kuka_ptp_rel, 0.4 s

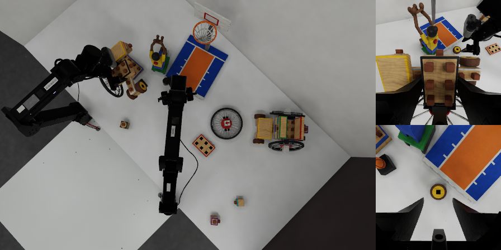R joints 40 135 131 -70 -2 -14, 395 42 66, 15 21 -96, 82 -58 0, 68. L joints 0 62 64 -54 17 14, 284 249 203, 56 -30 -78, -37 -92 9, 63. Camera 244 -179 1233, 8 7 -99, 71 -70 0

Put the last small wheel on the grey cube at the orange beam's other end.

R: PTP_REL {A1 0.08, A2 2.79, A3 -3.50, A4 6.04, A5 0.03, A6 0.07}
R: GRIP(68.3)
L: GRIP(22.2)
